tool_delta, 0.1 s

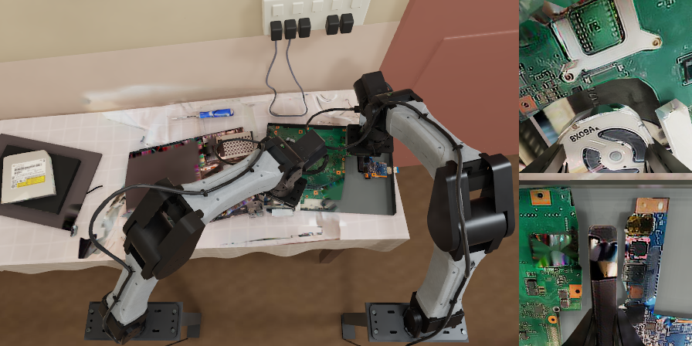R 227 847 379, -1 100 9, 100 2 -5, 13. L 28 857 272, 2 100 6, 91 1 -42, 47. Camera 889, -3 93 36, 100 3 0

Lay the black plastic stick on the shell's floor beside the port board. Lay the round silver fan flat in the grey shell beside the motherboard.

R499499514500500500487 L502500505500501500456
